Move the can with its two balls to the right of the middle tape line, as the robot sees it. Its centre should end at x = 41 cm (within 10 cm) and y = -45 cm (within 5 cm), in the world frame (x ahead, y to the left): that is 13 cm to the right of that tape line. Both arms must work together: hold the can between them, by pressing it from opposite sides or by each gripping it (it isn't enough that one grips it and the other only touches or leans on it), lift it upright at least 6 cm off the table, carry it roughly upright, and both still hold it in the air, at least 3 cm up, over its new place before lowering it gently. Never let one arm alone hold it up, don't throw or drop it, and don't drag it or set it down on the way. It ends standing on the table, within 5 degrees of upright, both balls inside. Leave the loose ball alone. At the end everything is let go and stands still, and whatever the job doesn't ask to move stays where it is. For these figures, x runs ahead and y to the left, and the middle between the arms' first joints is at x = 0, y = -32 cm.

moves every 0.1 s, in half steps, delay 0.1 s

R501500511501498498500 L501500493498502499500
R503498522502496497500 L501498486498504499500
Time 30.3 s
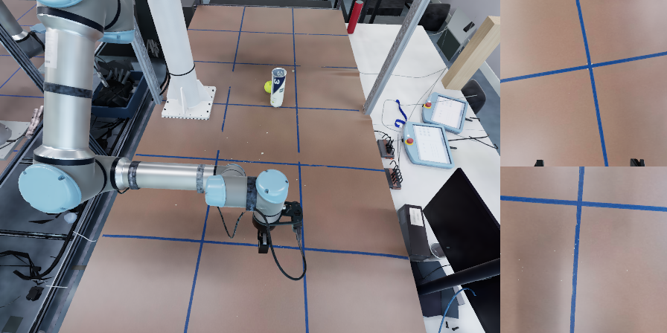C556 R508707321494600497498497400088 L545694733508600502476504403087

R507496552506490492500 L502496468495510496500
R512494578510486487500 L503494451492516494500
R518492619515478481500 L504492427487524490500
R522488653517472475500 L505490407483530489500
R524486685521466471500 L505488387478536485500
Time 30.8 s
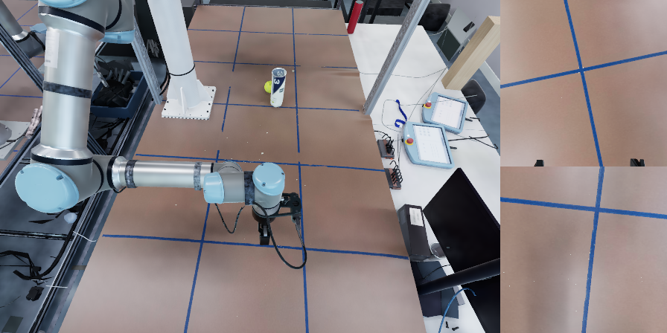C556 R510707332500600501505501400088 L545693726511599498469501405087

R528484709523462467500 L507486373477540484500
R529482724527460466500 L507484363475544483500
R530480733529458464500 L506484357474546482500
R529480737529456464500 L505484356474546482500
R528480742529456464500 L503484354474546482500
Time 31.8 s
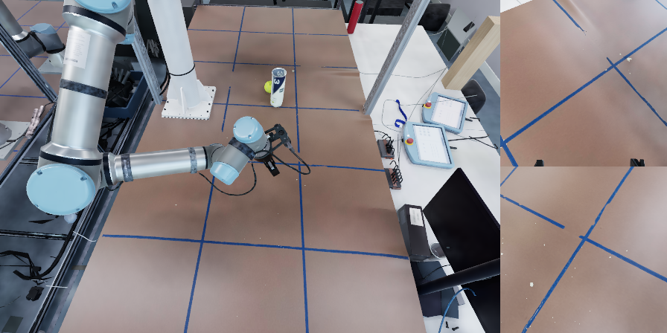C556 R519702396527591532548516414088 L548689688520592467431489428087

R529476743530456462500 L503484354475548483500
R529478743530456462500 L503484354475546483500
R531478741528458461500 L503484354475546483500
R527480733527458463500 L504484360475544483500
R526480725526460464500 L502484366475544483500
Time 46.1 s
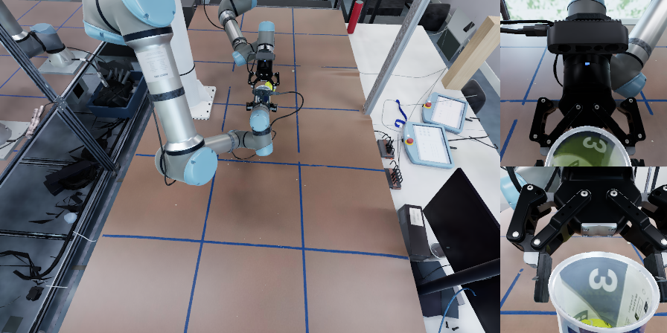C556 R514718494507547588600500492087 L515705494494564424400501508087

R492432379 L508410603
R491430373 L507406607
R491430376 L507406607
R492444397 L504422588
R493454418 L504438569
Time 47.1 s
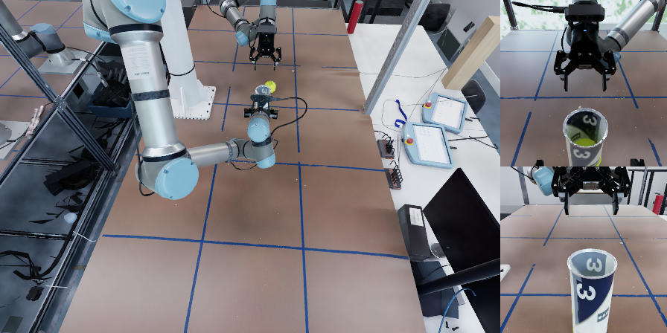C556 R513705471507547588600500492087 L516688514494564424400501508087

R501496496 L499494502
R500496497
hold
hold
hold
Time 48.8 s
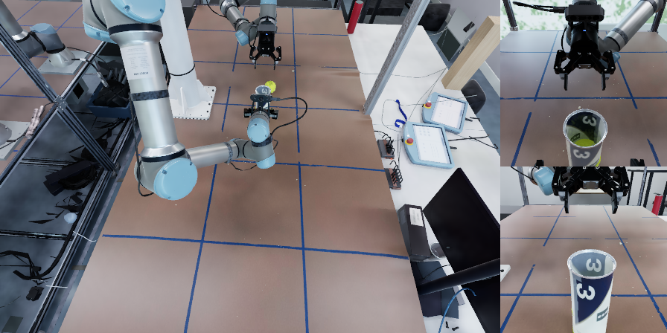C556 R513704470508547588600500491087 L516687514494564424400500508087

done
